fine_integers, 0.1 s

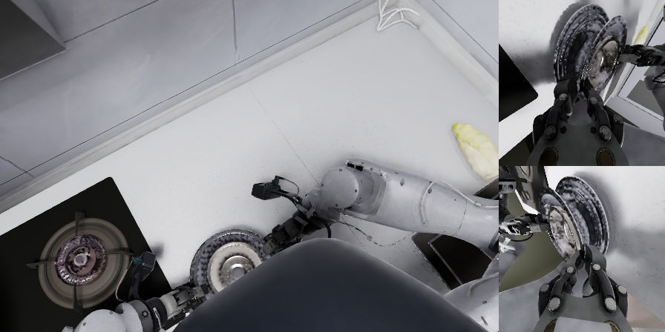R 281 -112 67, 0 73 -68, 0 -68 -73, 6. L 282 56 64, -1 -75 -66, 1 -66 75, 6. Camera 172 3 938, 32 -20 -93, -52 -85 0
28057,-11152,6682,-23234,58,-30,639,28173,5576,6399,22953,31,-86,642

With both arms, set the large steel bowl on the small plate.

28165,-11160,5969,-23245,58,-89,0,28200,5700,5712,22964,66,-67,0
